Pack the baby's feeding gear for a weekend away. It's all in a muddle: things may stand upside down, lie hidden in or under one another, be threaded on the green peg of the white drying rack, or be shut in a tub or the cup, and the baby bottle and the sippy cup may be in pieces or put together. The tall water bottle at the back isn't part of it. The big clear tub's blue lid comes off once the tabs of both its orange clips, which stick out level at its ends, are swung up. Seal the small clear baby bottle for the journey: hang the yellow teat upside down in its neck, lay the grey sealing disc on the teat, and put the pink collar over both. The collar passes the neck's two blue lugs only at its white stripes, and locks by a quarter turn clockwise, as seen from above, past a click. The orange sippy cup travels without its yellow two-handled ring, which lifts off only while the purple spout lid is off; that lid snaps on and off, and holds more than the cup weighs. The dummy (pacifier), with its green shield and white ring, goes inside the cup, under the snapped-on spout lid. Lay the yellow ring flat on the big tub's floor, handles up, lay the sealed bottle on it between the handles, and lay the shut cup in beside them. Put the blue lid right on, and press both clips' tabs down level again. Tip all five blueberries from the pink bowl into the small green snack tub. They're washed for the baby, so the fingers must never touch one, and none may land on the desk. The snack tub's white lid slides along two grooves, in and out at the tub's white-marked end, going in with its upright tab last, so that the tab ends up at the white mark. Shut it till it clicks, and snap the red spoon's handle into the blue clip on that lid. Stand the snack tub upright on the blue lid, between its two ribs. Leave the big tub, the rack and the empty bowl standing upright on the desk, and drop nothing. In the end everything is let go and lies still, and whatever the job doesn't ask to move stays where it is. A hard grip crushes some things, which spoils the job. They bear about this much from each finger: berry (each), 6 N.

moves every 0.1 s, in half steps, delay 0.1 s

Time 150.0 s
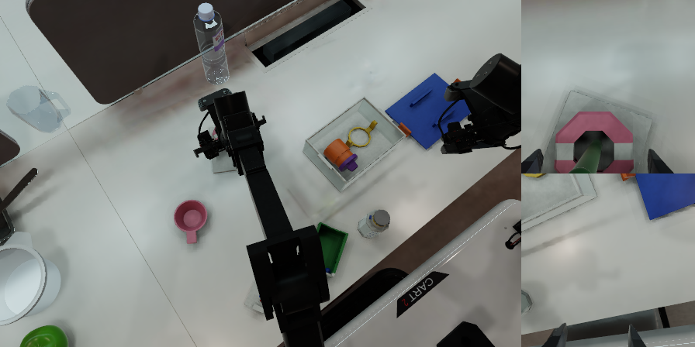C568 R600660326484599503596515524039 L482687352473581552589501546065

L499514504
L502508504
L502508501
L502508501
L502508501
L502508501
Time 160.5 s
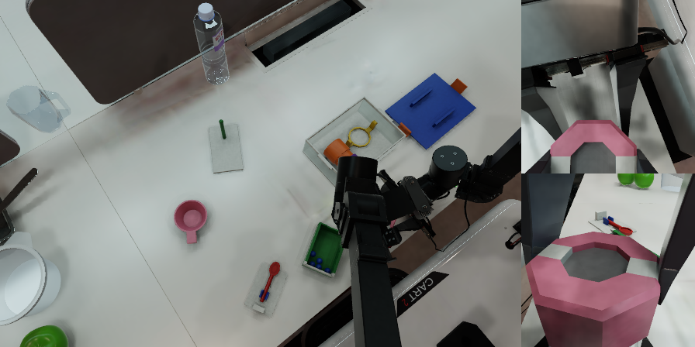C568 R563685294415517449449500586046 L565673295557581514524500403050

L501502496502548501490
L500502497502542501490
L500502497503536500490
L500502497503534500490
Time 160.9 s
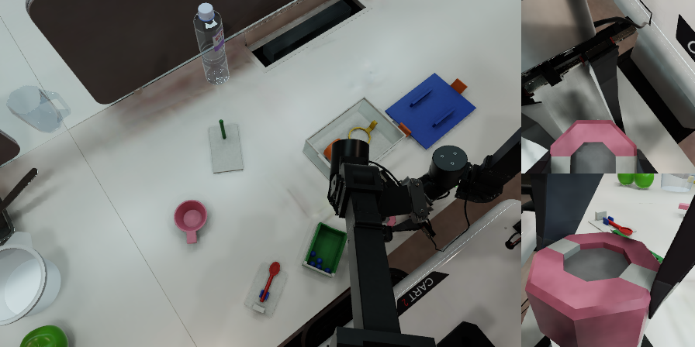C568 R563685294415517449449500586046 L565673295558581498496500400050

L500502497502534501490
L500502497500534500490
L500502497500532500490
L500502497502520501490
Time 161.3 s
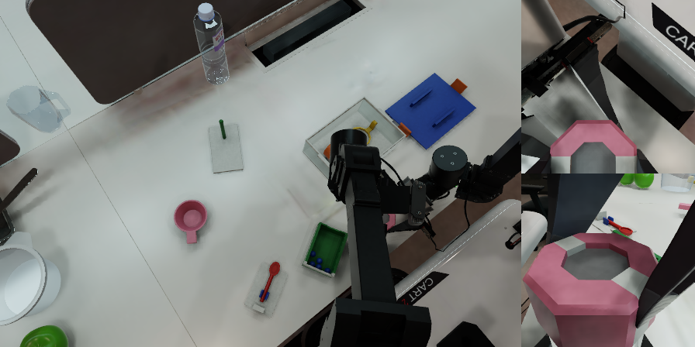C568 R563685294415517449449500586046 L565673295557581486476500403050

L500502497502510501490
hold
hold
hold
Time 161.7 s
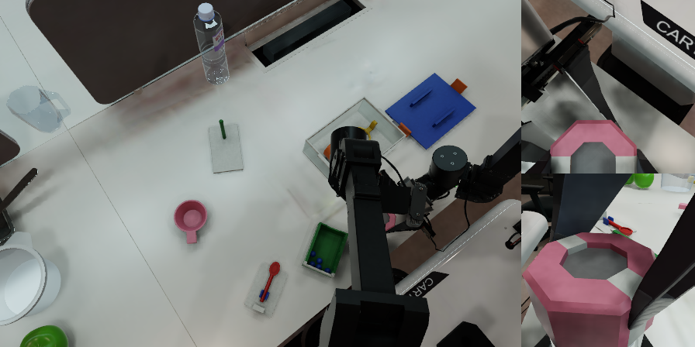C568 R563685294415517449449500586046 L565673294556581483471501404050

L498502499500502500514
L498502499500500500512
L500500500500500500509
L501498496
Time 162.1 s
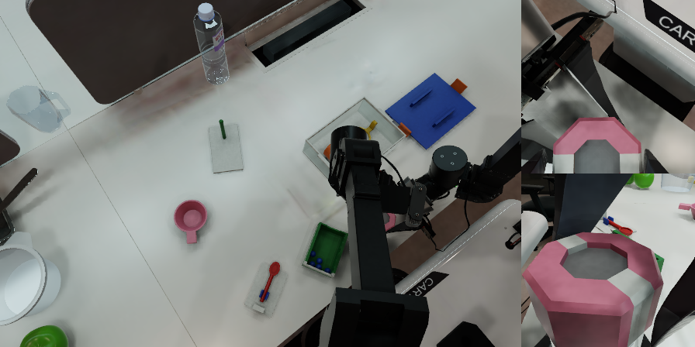C568 R563685294415517449449500586046 L565673295555582484470502405060

L502498494
L501498496
L484462499497496500500
L468428500497494500500
L441438483493470507500
L422464462488446514500
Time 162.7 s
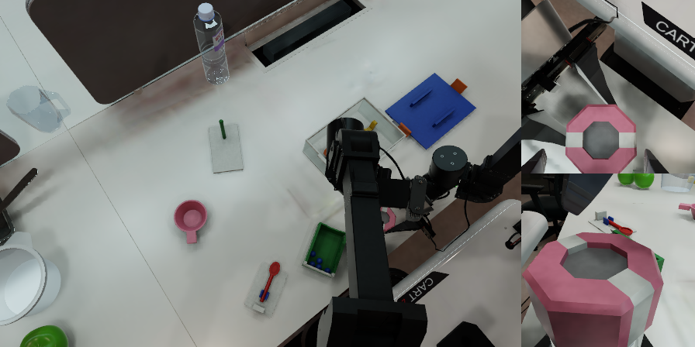C568 R563685294415517449449500586046 L561666295556582486473501404061

R501460506499502494490 L410486454487432518500
R500422510497506490490 L409490458490428518500
R501402530489514478490 L444494478495454511500
R502410550479526461490 L480498498498480506500
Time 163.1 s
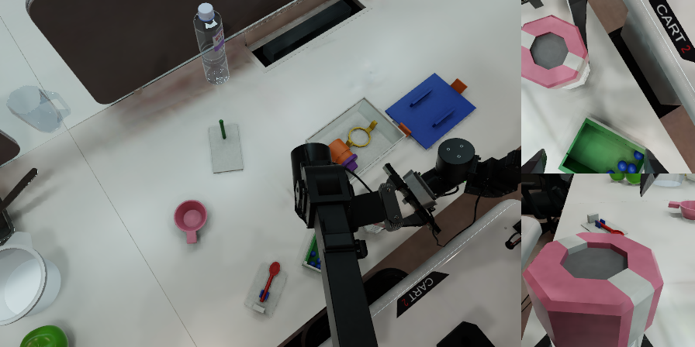C568 R563677296414523454454504589046 L546662286550586500512493401061

R504428561474534447490 L499502504
R506440561471536443490
R507456559474536443490
R506460561477538445490
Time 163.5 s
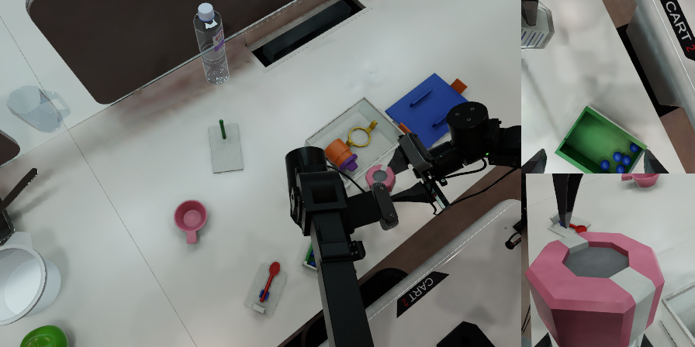C568 R563666309417548470481527594046 L544662286549587502517492402061

R505470562481538447490
R502476563482540449490
R501484564484540450490
R500488566484540450490
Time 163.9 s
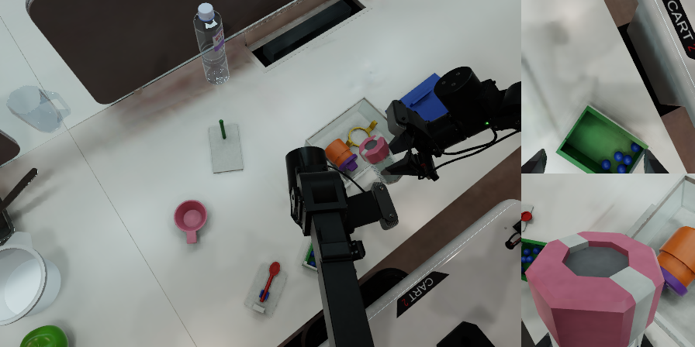C568 R565663322436575484520536591046 L544662286549587502517493402061

R500494566487540449490
R500500566490542449490
R500510566494542447490
R501518569494540447490
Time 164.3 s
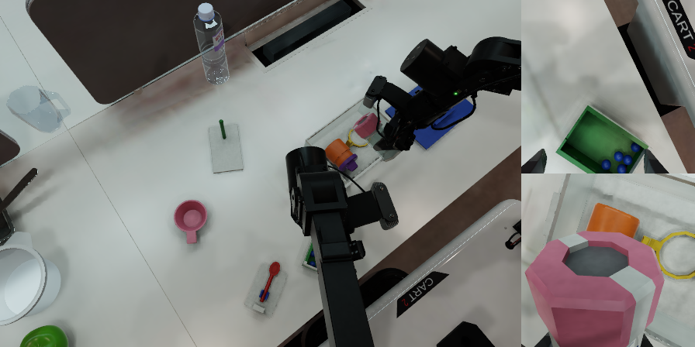C568 R566665335467594492555526580046 L544662286549587502517493402061

R502528570496540443490
R505532569499540443490
R504518539499526467490
R503498510499512492490
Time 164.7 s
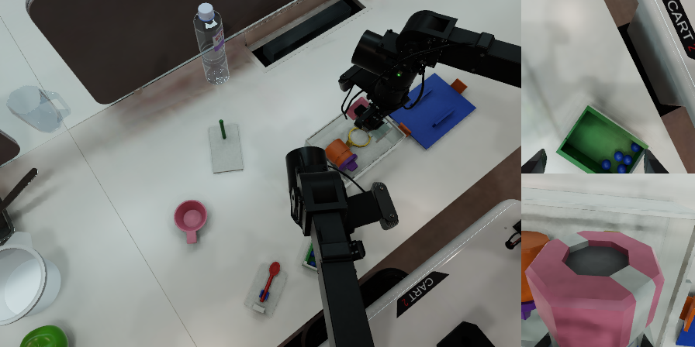C568 R567673349504600495576500565046 L544662286549587502517493402061

R492482497498506506490
R486484500501504508490
R484486501500504510490
R486488500500502510490
